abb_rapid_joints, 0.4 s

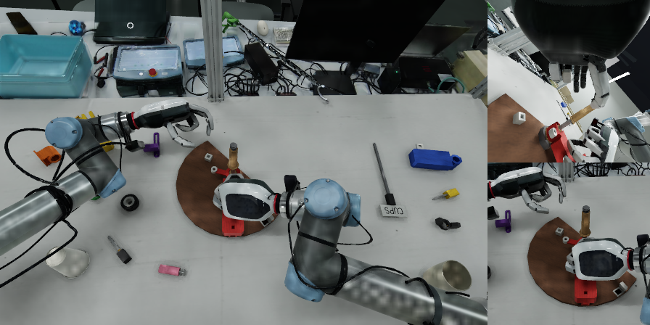R joints 32 -56 98 -203 -102 -178, 528 -59 72, 41 2 -91, 3 100 3, 71, tips -28 95 198, -28 179 198, -52 159 185, -19 106 114, -62 116 85. L joints -50 -137 -51 -45 109 39, 655 39 204, -72 -65 24, -69 71 -15, 61, tips -66 -92 182, -64 -172 185, -84 -159 173, -37 -102 119, -79 -117 77. Camera 186 -29 844, 50 -7 -86, -6 -100 5
T_ROB_R: MoveAbsJ [31.7,-55.7,97.8,-203.2,-101.8,-178.2], vmax, fine, tool0;
T_ROB_R: g_MoveTo 70.6;
T_ROB_R: Set_thumb [-28.5,95.2,197.9];
T_ROB_R: Set_index [-27.8,179.5,197.6];
T_ROB_R: Set_middle [-51.5,159.3,184.9];
T_ROB_R: Set_ring [-18.5,106.1,113.9];
T_ROB_R: Set_little [-62.2,116.1,84.7];
T_ROB_L: MoveAbsJ [-49.6,-137.5,-50.6,-44.5,109.1,39.5], vmax, fine, tool0;
T_ROB_L: g_MoveTo 60.7;
T_ROB_L: Set_thumb [-65.6,-92.4,182.1];
T_ROB_L: Set_index [-64.1,-171.5,185.1];
T_ROB_L: Set_middle [-83.7,-159.0,172.9];
T_ROB_L: Set_ring [-36.9,-101.9,119.0];
T_ROB_L: Set_little [-79.5,-117.0,76.9];

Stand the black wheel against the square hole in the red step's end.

T_ROB_R: MoveAbsJ [33.4,-55.2,103.0,-208.5,-103.4,-177.3], vmax, fine, tool0;
T_ROB_R: g_MoveTo 79.9;
T_ROB_R: Set_middle [-51.5,159.2,184.9];
T_ROB_R: Set_ring [-18.5,106.1,113.8];
T_ROB_L: g_MoveTo 59.8;
T_ROB_L: Set_thumb [-65.5,-91.8,182.3];
T_ROB_L: Set_index [-64.1,-171.9,185.2];
T_ROB_L: Set_ring [-36.8,-102.0,118.9];
